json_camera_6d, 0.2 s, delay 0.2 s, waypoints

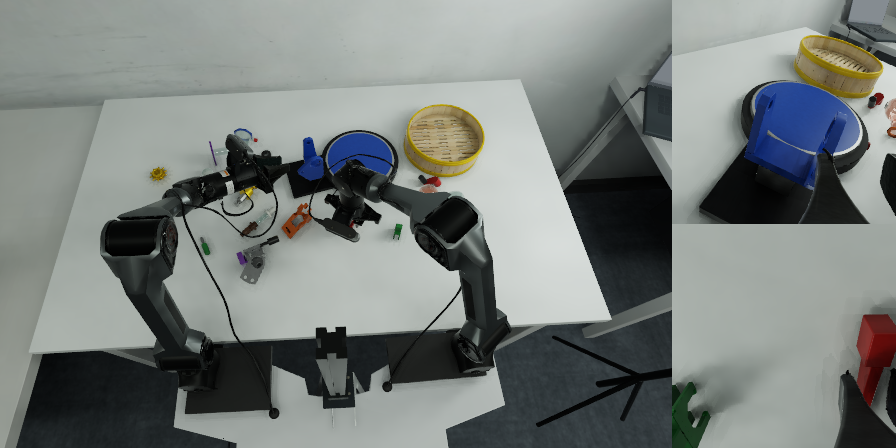R 46 -8 1011, 7 40 91, -90 -37 24, 20. L -134 -145 946, 81 -35 48, 59 58 -56, 29. Camera 924, -1 -46 -89
{"right": {"position": [0.046, -0.008, 1.011], "rotation": [-0.435, 0.838, -0.329, -0.897, -0.373, 0.236], "gripper": 0.020}, "left": {"position": [-0.134, -0.145, 0.946], "rotation": [0.082, -0.732, -0.677, 0.587, 0.584, -0.560], "gripper": 0.029}}

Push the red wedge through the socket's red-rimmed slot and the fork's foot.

{"right": {"position": [0.046, -0.007, 1.020], "rotation": [-0.444, 0.839, -0.313, -0.894, -0.390, 0.223], "gripper": 0.021}, "left": {"position": [-0.134, -0.145, 0.946], "rotation": [0.084, -0.730, -0.678, 0.586, 0.586, -0.559], "gripper": 0.030}}
